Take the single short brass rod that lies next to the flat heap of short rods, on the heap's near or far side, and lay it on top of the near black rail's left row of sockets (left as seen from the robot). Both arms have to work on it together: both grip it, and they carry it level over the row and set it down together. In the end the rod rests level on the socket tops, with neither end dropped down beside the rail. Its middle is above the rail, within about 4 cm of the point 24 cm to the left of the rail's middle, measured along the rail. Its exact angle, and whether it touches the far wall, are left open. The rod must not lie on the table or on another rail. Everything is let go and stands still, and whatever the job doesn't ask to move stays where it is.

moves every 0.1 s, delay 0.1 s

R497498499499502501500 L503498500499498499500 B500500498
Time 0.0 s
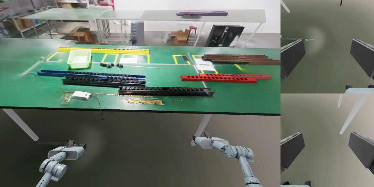C542 R604710372501576566600501498088e606653233 L398715360500575567600501499088e391653220 E500541

R496497497498505502500 L504496499499495499500
R491494496497509503500 L509492500498492497500
R488492495496511504500 L513491498496489495500
R483489494496513506500 L517488499495486495500
R481487493495516506500 L520486499495485494500
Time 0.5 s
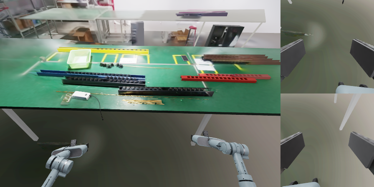C542 R600707370506579561598506483088e597653235 L403712358495579561599496513088e402654223 E500541

R480487493494516506500 L522486499495485494500e525499517
R479488493494515507500 L521487498494484494500e515499519
R480487493495516507500 L520485500495485494500
R480487493495516506500 L521485500495485494500
R480487493494516506500 L520487499495484494500e515496522
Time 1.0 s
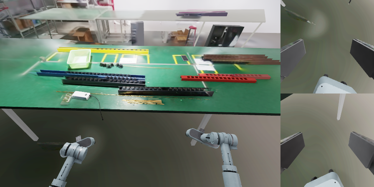C542 R590700366513586549587513453088e579651242 L414705356488586549590488543088e418653232 E500541

R479487493494516507500 L520487499495484494500e506497524
R479487494495515507500 L519486499494486495500
R480488494495515506500e490493517 L520486499494485494500
R480488493494516506500e495494519 L520486500495484494500e509493524
R481487493494515506500 L520487499495484494500e502494525
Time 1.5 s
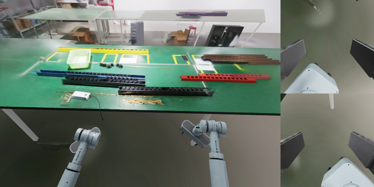C542 R579693362515593534566516427088e567646251 L426699354486593533570486570088e429649244 E500541

R480488494495515506500 L518486500495485495500
R479488493494516507500 L520486499495485494500
R479488492494516507500e500492519 L520486500495485494500e507490523
R479488493494515506500e506495519 L520488499494484494500e498492525
R483488494494515505500 L518487501495485495500
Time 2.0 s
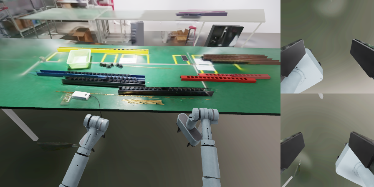C542 R567687357512597519539513409088e561641261 L437692352488598518545489589088e434644256 E500541

R481488494495516507500 L518487500495485495500
R479488493495515507500e498492515 L519487499495484494500e495492522
R479488492494515507500e503493516 L519487499495484494500e493492522
R484490494494513505500 L515489500495487495500
R485491495495512505500 L514490500496489496500
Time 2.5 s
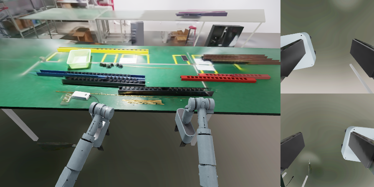C542 R558680354505600506509505401088e560636269 L448685351496600505516496599088e434639268 E500541

R488494496497509504500e505498508 L511492500497491497500e493496512
R491496497498506503500e512502506 L507495501498494498500e489499510
R497499498 L501499501499497499500
hold
L498501501
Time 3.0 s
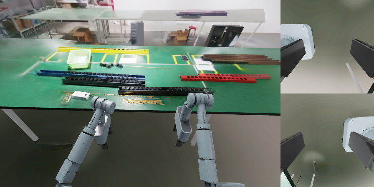C542 R554677352501600501496501400088e560634273 L453682350500600499504501600088e434637273 E500541

L498501501
L498501501
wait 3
B505500500
B510500500
B515500500
B518500500
B520500500
B520500500
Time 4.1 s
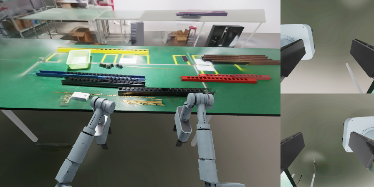C542 R554677352500600501496501400088e560634272 L453682350500600499504501600088e433637273 E500541

B520500500
B520500500
B519500500
B519500500
B519500500
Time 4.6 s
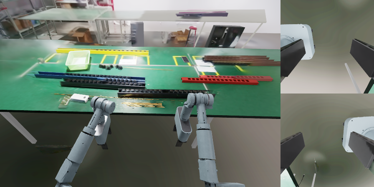C542 R554677352500600501496501400088e560634272 L453682350500600499504501600088e433637273 E500541

B519500500
B519500500
B519500500
B520500500
B520500500
